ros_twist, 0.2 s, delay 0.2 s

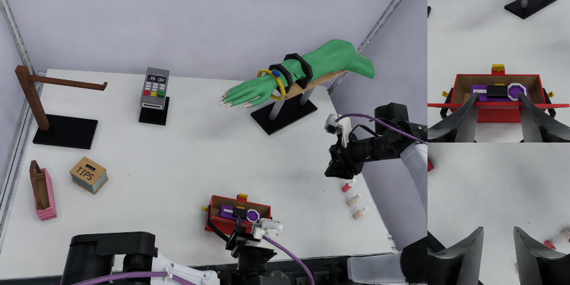R 275 -298 193, 35 44 -83, 77 -64 -1, 35. L 136 -43 175, 97 -23 -3, -23 -97 2, 46. Camera -118 200 859, 56 -21 -80, -11 -98 18

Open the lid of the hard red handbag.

right_twist: {linear: {x: 0.000, y: 0.000, z: 0.000}, angular: {x: 0.00, y: 0.00, z: 0.00}}
right_gripper: {position: 0.035}
left_twist: {linear: {x: -0.002, y: 0.001, z: 0.002}, angular: {x: 0.00, y: 0.00, z: 0.00}}
left_gripper: {position: 0.001}
